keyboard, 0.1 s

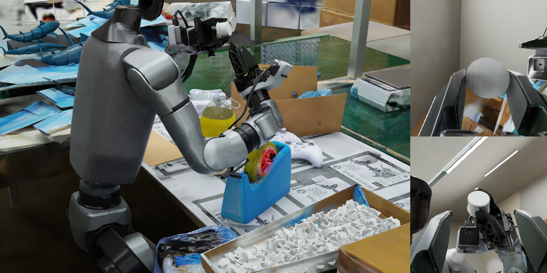R 71 326 1232, -33 -78 53, 43 38 82, 59. L 42 290 1263, 62 -40 -68, 10 89 -44, 34. Camera 642, 0 40 92, 100 0 0

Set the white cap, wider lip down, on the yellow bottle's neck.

R> a6 r6 w5 L> x34
